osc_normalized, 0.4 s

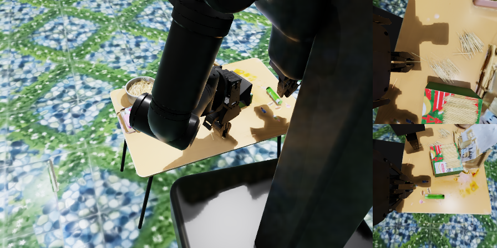R 248 -159 95, 9 18 -98, 2 -98 -17, 14. L 222 72 15, -1 -1 -100, 31 -95 1, 11. Camera -457 447 835, 66 -25 -71, -36 -93 0

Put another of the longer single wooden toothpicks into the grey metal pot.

[0.000, 0.000, 0.000, 0.000, 0.000, 0.000, 0.75, -0.002, 0.001, -0.012, 0.000, 0.000, 0.000, 0.79]
